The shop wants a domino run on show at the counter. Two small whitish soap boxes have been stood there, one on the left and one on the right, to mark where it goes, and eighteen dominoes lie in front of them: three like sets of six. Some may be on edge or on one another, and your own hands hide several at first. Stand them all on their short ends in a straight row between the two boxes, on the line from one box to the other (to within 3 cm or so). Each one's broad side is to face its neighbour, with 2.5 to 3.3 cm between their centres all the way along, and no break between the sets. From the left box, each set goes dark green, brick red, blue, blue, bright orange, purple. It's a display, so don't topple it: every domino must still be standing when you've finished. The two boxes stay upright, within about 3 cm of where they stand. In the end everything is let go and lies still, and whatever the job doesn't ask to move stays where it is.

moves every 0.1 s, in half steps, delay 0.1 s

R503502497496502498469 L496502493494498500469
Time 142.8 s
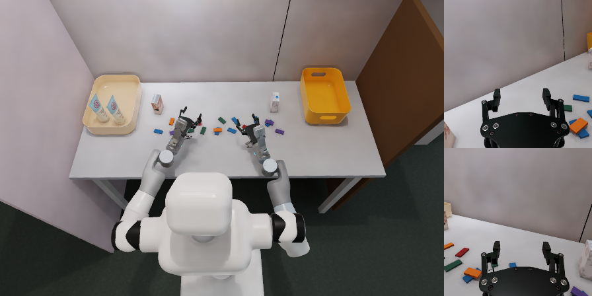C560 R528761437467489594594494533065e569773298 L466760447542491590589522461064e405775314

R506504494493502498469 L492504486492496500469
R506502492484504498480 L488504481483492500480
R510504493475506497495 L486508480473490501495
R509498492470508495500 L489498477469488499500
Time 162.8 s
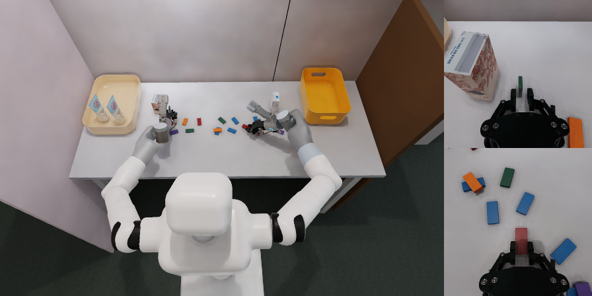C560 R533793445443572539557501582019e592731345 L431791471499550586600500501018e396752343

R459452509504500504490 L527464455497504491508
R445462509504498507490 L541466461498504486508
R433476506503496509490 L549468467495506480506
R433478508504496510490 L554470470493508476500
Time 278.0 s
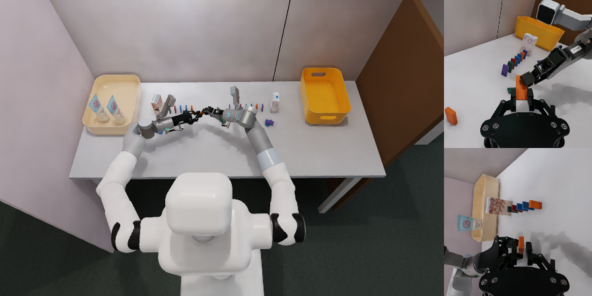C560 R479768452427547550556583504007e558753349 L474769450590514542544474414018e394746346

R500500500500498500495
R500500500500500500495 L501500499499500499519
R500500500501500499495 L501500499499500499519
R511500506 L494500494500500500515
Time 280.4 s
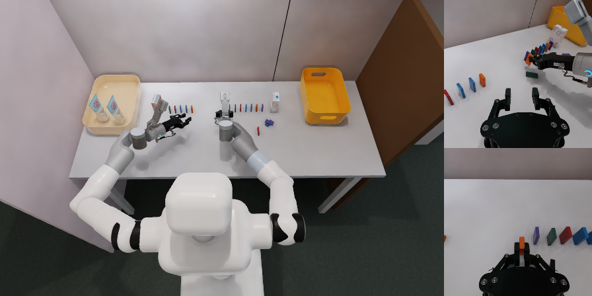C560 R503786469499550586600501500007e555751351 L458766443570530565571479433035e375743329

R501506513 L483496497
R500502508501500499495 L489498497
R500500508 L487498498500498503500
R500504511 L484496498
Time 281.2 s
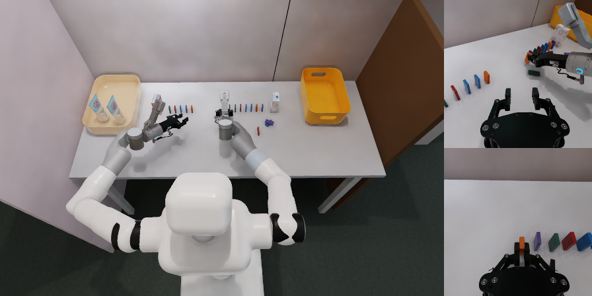C560 R504788472499550587600501500007e552750352 L455765443569531566572480434035e373742328

L494500500
L494500500
L496500501
L494500503
L493502501
L493502501
L494502503
L494502503
L493502501
L493500501
R501508504 L496500501
R501514510 L494500503
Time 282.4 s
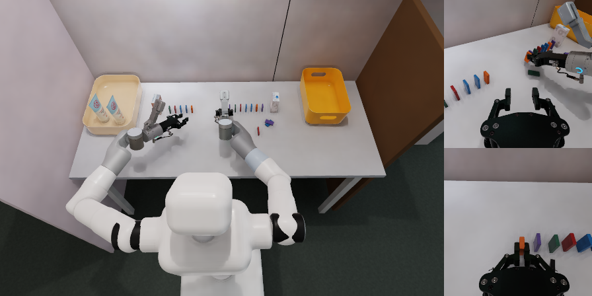C560 R504788473499550587600501500007e552749353 L455765442569531566572480434035e373742328

R501516510 L493502501
R500514511 L494500500
R500510508 L496500501
R500508506 L494502503
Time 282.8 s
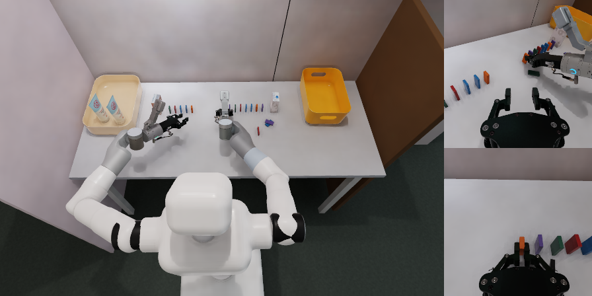C560 R504791475499550587600501500007e550749353 L455765442569531566572480434035e373742328

R500504503499502499514 L493502501
R500504500499502499513 L493502501
R500502500500500500510 L494502503
Re507494504 L494502503
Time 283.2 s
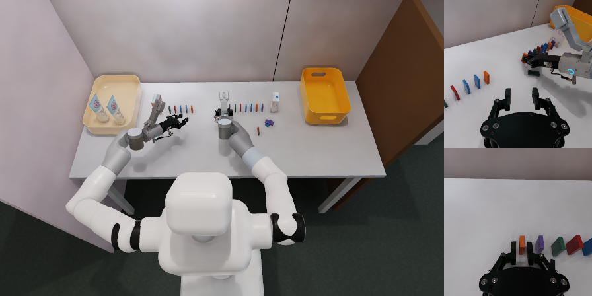C560 R503791475500550587600501500018e550748354 L455765442569531566572480434035e373742328

R503494489 L493502501
R506484480 L496500501
R512476461 L496500501
R521472447 L496502501
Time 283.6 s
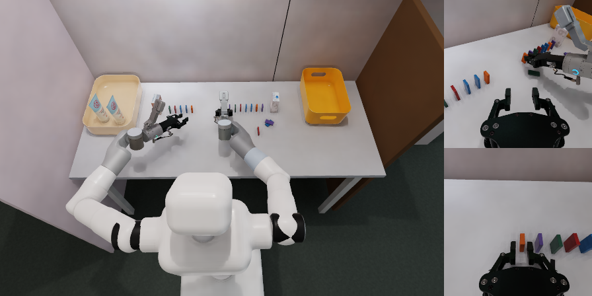C560 R504788471500550587600500500018e554749352 L455765442569531566572480434035e373742328

R548480457499502501540 L496502501
R566490470499504501540 L494500500
R568496482500504500529 L494500500
R567498483500504500510 L496502501
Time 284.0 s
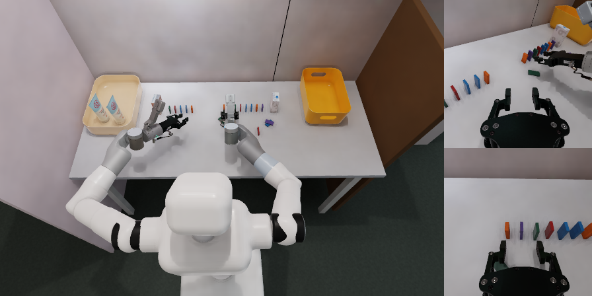C560 R514784464501550587600500499058e565752347 L455765442569531565572480434035e373742328

R573500483497506500500 L494502503
R564502486497508500500 L493502501
R564500489500510500500 L493502501
R567502486499510501500 L494502503
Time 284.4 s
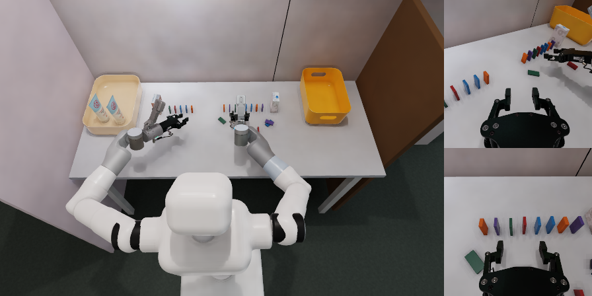C560 R527784461505551586600500494060e574752343 L455765442569531565572480434035e373742328

R578502486499514501500 L494502503
R578502486499516501500 L493502501
R575504486499518501500 L493502501
R575506486497520500500e512512478 L494502503
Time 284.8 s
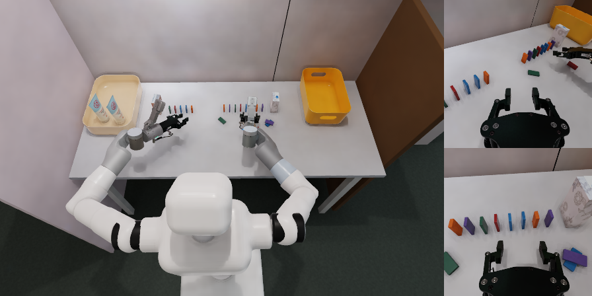C560 R540785459514551585599500484060e578753339 L455765442569531566572480434035e373742328

R563506487497520500500e500514483 L494502503
R550506488497520503500 L493502501
R534504492497518503500 L493502501
R527502494499518501500 L494502503
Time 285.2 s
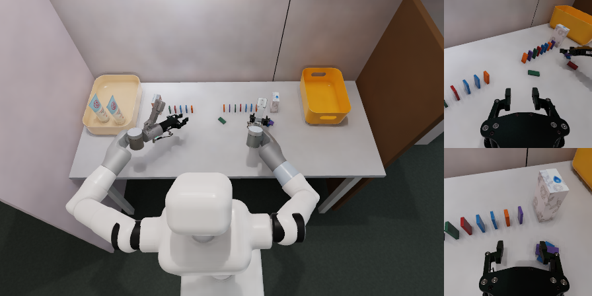C560 R551785456525553581595500470060e578755337 L455765442569531566572480434035e373742328

R523504495499516501500 L494502503
R523504495499514501500 L493502501
R526504495499512501500 L496500501
R523506495500510503500 L496500501
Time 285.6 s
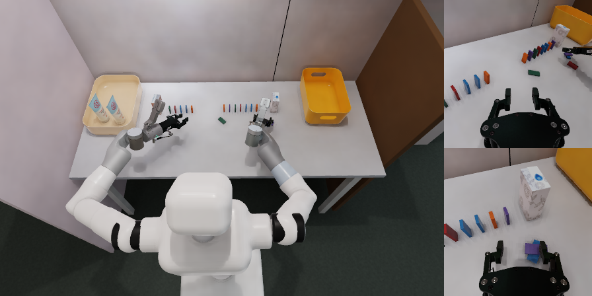C560 R556786455534554577592500460060e576756337 L455765442569531566572480434035e373742328

R516504496500506503500 L496500501
R514504495499504501500 L496500501
R517504495e493512490 L496500501
R520504495500504500500e492514488 L496500501
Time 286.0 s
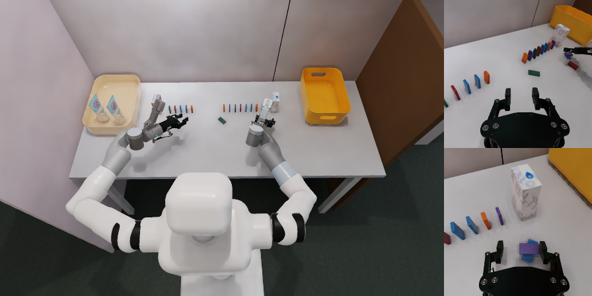C560 R559786455535554577591500458060e576756337 L455765443569531566572480434035e373742328

R509506495 L496502501
R509504495 L496502501
R514502495499502501500
R517502495
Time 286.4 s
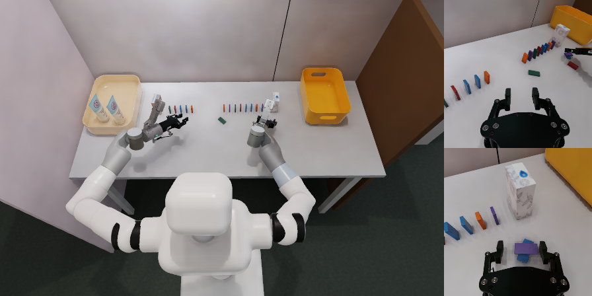C560 R561788454536555576590500457060e576758335 L455765443569531566572480434035e373742328

R511500497
R507500499
R504500499
R504500499
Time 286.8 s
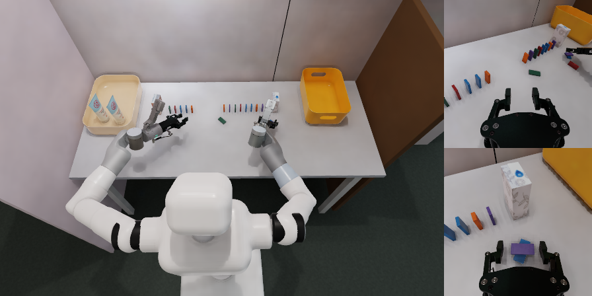C560 R562788454536555576590500457060e576758335 L454765443569531566572480434035e373741327

hold
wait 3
R503512503500502500500
R504522504
R503528506
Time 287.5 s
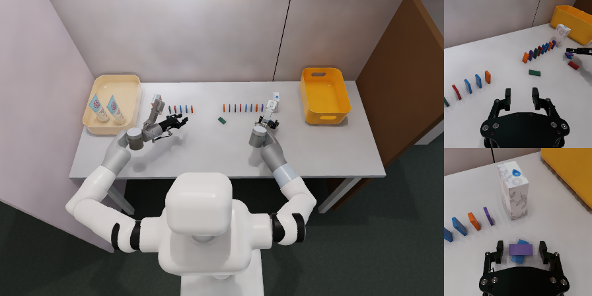C560 R563789454537555575590501456060e576758335 L454765443569531566572480434035e373741327

R498530504500502500500
R497524503
R493516501
R496508501501498499460
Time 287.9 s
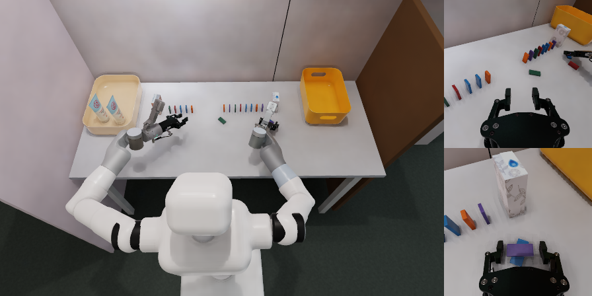C560 R563794455538555575589501454060e575758335 L454765443569531566572480434035e373741327

R496504501501498499460
R497504500499500499460e492508497
R499504499499500499460e492508497
R496492498500500500460 L507502496500498500491
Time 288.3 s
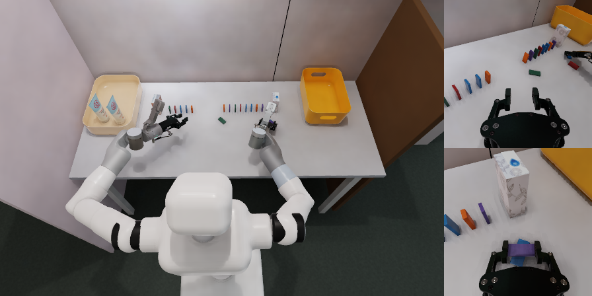C560 R563794455538554575589500455043e574759335 L454765443568531566573480434034e373742327

R496478498500498500460 L514502492500500500491
R485468495504492499490 L523502486497504500494
R476462492507486496490 L523502486
R465474486510476490490 L526502486496504498500
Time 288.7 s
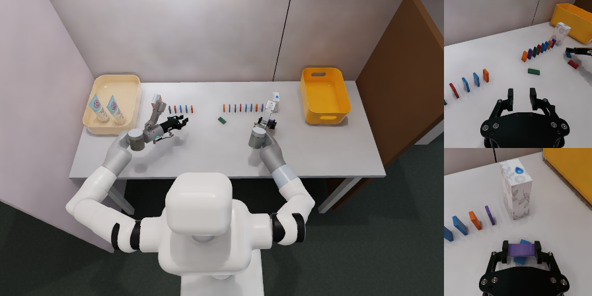C560 R560788454534552578591500460043e577759333 L456766441568532566573480434027e373742327

R458482482513470488490 L527504485494506500500
R458492476512468486490 L527504485494508500500
R457492478513466485490 L529500487494508500500
R457494478514464486490 L527502488492508500500
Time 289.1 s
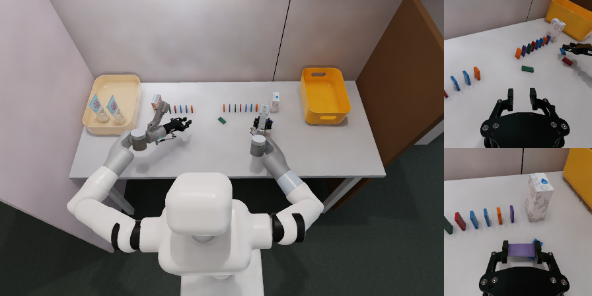C560 R551784451519541589598495482043e584757327 L460767439571535561570477432027e374742328

R457496478514464486490e538490467 L526502486492508500500
R459498478513466485490e533488471 L523502489492510500500
R457502475512466486490 L523502489492512500500
R455498476513466488490 L523502492489510500500
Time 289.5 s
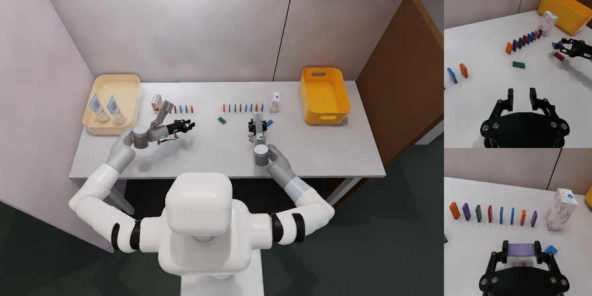C560 R542782447498530595599486507043e591754322 L465768436575539554565473429027e376741331

R457498478514466486490 L524504491487512501500
R457498478514464486490 L524502491487514501500
R457500478512464486490 L523500492487512501500
R461498479513466485490 L523500492487514501500
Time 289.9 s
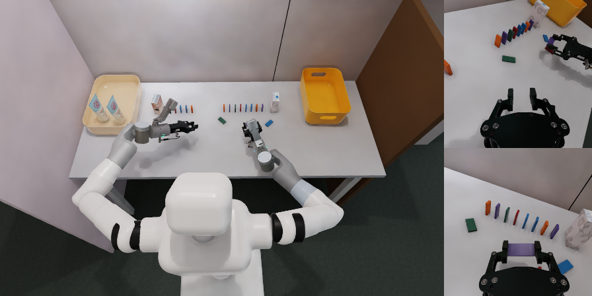C560 R532780443475521594592475530043e597750320 L468770434578545543559466427027e378740336

R459496481514466486490 L524502491484516501500
R459498481514466486490 L521502493484516501500
R459498481514466486490 L523500492484516501500
R458498482514466486490 L523502492484514501500
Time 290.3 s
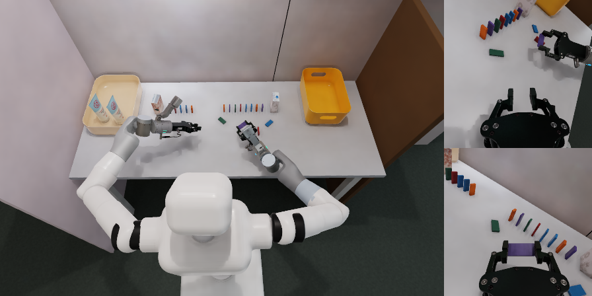C560 R521778438450514586577461551043e599747320 L473771431583550526550456425027e383737342

R458496482514468486490 L524502493486514502500
R458496482514466486490 L523504492487514501500
R457496481516466488490 L523502492487512501500
R459496483516466488490 L521504493489510503500
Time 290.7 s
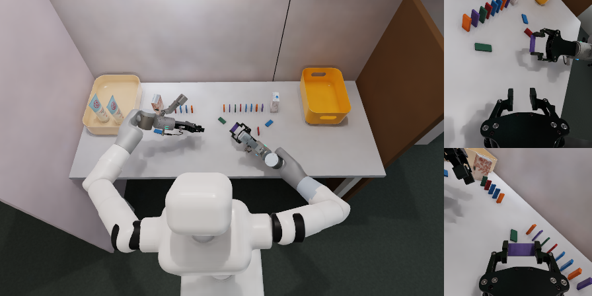C560 R514777434434510574561449561043e599745323 L476772429584552514544450425027e387735348

R452496482513466488490 L524502493490512501500
R458494485514466486490 L523502492490510501500
R458494485516464488490 L523504492491508503500
R468496489516466488490e477504531 L524504493493508501500
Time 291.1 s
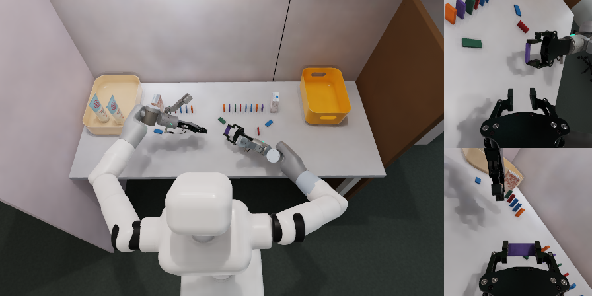C560 R504777429416511553535436569043e596744329 L481773427584554503538444426027e393732352

R472496491516466488490e474502533 L524504493493508501500
R477494497514466489490 L524504493493508501500
R477494497516466488490 L524504493494506500500
R475496494516468488490 L523506495496504501500
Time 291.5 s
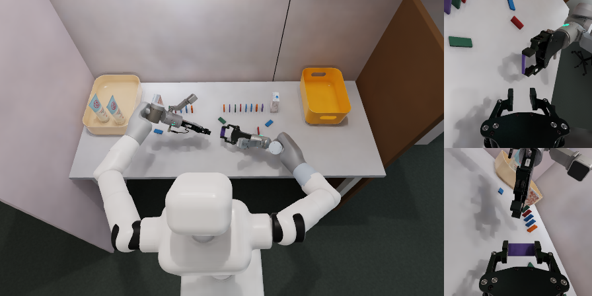C560 R500776427407514534514428568043e592744335 L485773426584554498535442427027e397731355

R475494494513470488490 L523506495496504501500
R483496500509482492490 L518502496
R484496501507490496490 L516502499
R485502493504488496490 L514504500
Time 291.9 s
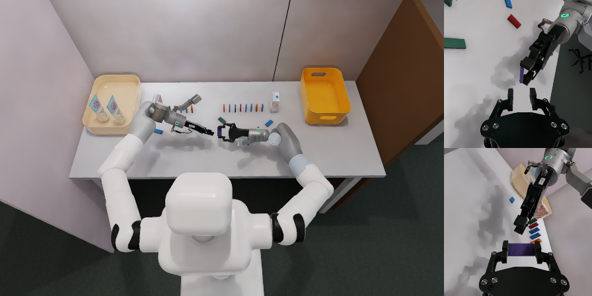C560 R497775427404517521501423564043e587742342 L487774426584554495535440428027e400731356

R482500493504488496490 L517504498
R489498497503494497490 L511502497
R487500495 L513500499e510488507
R485502493 L517502500e512488510
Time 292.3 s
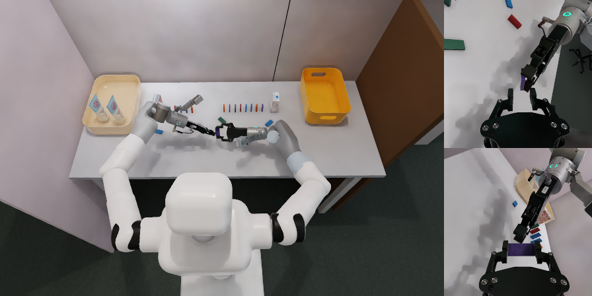C560 R494774426403518517497422562043e585742344 L490775426584554495535440428027e401731357

R485502493 L514506500
R490502493 L511502500
R494506494 L507498499
R497506497 L504498499
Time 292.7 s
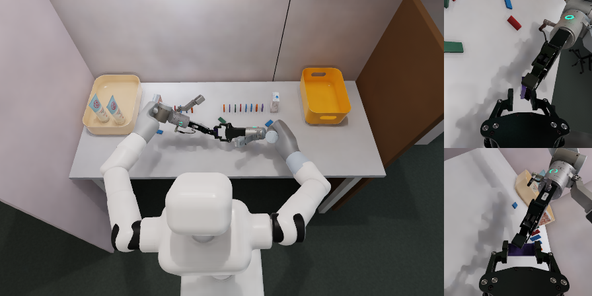C560 R493773426403518517496422562043e585742344 L491776426584554495535440428027e402730358

R497506497 L504498499
R497506497 L504498499
R496506496 L504498499
R496506496 L504498499
R499506496 L504498499
R499506496
R497506497
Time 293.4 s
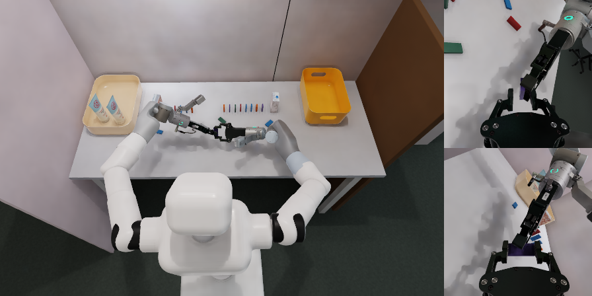C560 R493774426403518517496422562043e585742344 L491776426584554495535440428027e403730358

R496504496
R496504496
R497506494
R499506496
R499506496
R499506496 L500500500500506500474
R499506496 L499500501500508500474
R499506496 L497500506500504500486
R500506497 L498498504500500500495
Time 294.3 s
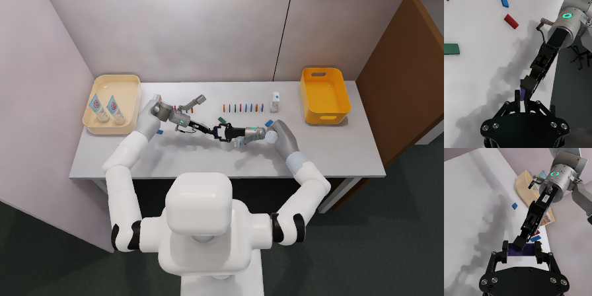C560 R492773426403518517497422562043e585742344 L491776426584554492531440426006e404729359

R500506497499498499517 L498498504500500500495
R500504497499498499517 L500498503500500500495
R504496490500500500514 L493504513
R510482485 L487512521
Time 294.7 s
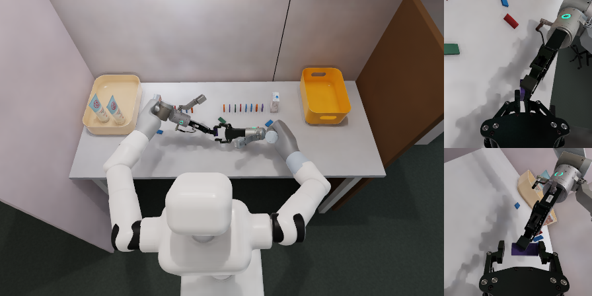C560 R493774424403519516495422562058e587741343 L491776427584554491531440426006e405729359

R522480488497504500500 L478522535504490504495
R527476496493508501500 L474526542510480507495
R522488517487514501500 L471522542513474507495
R516502537484518501500 L468518542512470510495
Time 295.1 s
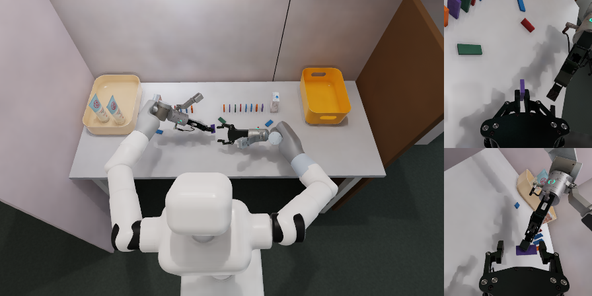C560 R497772424404521520498426567058e590740340 L486781435581559506544447427006e404731358

R509508544480522502480 L469512540514468512495
R505510545476526501480 L469508540515466510495
R503510541473528501487 L469508537515468510495
R502508540474528502500 L469508537515468510495
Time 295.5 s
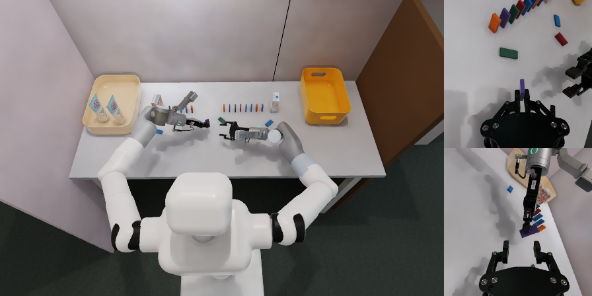C560 R499776432410526534511439579039e590740340 L480783445570564532566460436006e398736354

R503510541474528502500 L472506540515468510495
R502510542474528502500 L472508540515468510495
R498510541474528502500 L472508543515468510495
R499510542473528504500 L476508542515468510495
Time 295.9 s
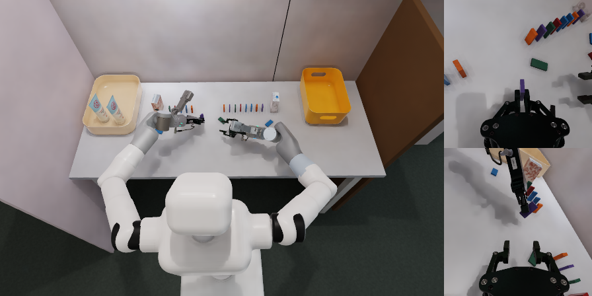C560 R501782441419536547531459586039e589741341 L472785457550564558585476453006e398743350

R498506538474526502500 L485506536515468510495
R499504537474528502500 L491506528515468510495
R498500530476528504500 L494508522515468510495
R495498524476526504500 L497508517515468510495
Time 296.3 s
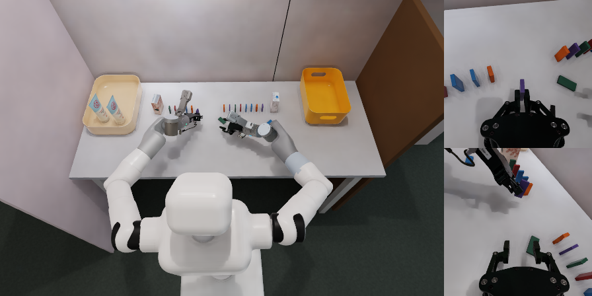C560 R502786448430547554549476584039e586742343 L468786464527559576596489475006e403748349

R497498523474526502500 L498508516514468512495
R498498524474528502500 L501508516514468512495
R495498524477526502500e469514513 L501512518514472509495
R494500522477524502500e466514516 L501516516510478507495
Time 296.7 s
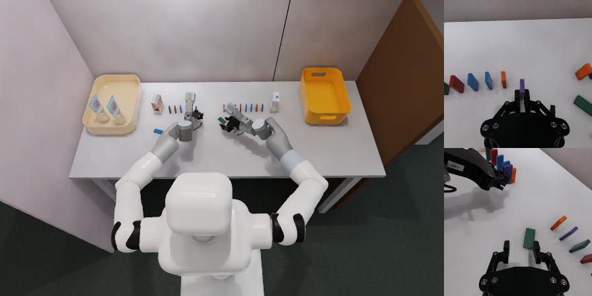C560 R503788451440557557563490577039e582743345 L467786467506552585600497494006e410752350

R495498515487514504500 L498514510504488504495
R495496513494508503500 L501510510
R501498516493510501500 L495510513501496501495
R498500516491510503500 L497508514
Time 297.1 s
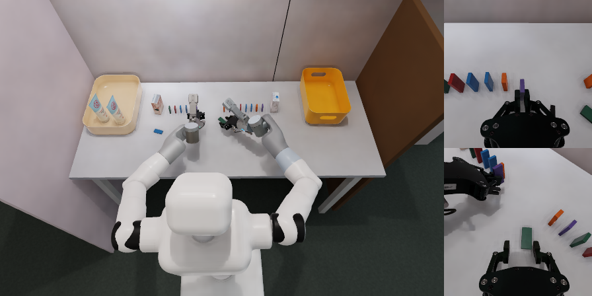C560 R503790454446562556570497571039e578744347 L467789470500550586600500500006e416753351

R498496513496506501500 L501506507
R501496513499504501500 L497504508
R502498514497504503500 L497506511
R501500513 L497506511
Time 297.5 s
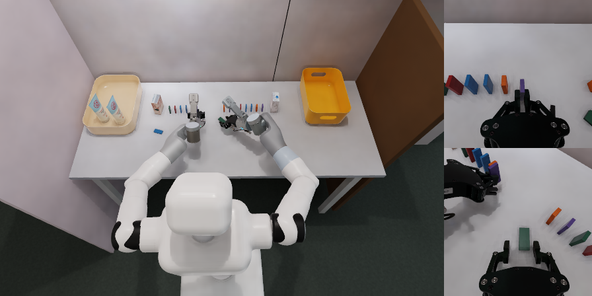C560 R503791455447564556572499569039e576744349 L467790472500550586600500501006e418752352

R498496510 L498504507
R497492506
R497492503
R498492504
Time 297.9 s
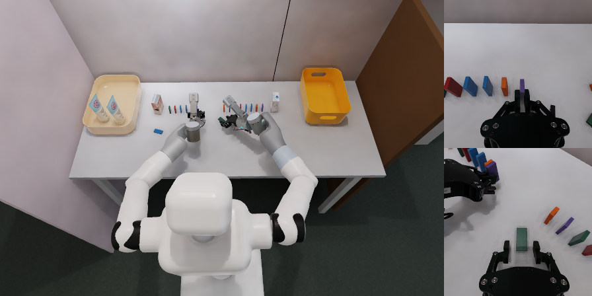C560 R503791456447563556573500569039e575744349 L467790473500550587600500501006e419752352

R498494504
R498494504
R498492504
R497492503
R497494503
R498494504
R498494504
R497494503
R497492503
R497492503
R497504506501502501500 L500506503
R494514508 L500514508
R493522507 L498516510
R491524505500502500500 L498514507
R494518503 L500510506
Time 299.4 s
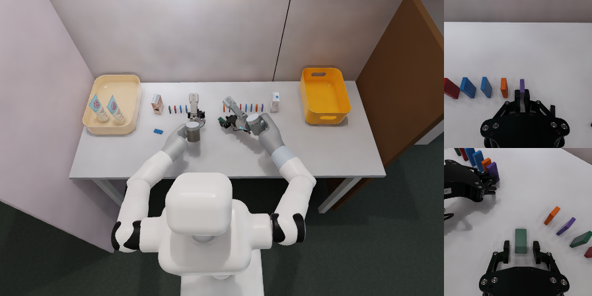C560 R503795457448563557573500568039e574745350 L466793474500550587600500501006e420752352

R494510503 L500508503
R497502503501500501462 L500504503500500500514
R496500501500500503462 L499502501500500500514
R497500500499500501476 L500500500500500500510
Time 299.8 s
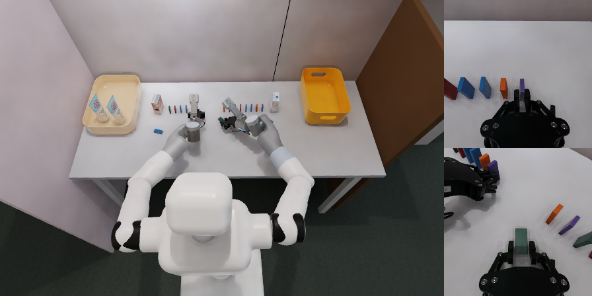C560 R502796458447563557573500568019e573745350 L466794475500550587600500501016e421751353

R499498501500502500482
R499488501500502500482 L500494489
R497480500499500501482 L499486479
R500472503 L501476466
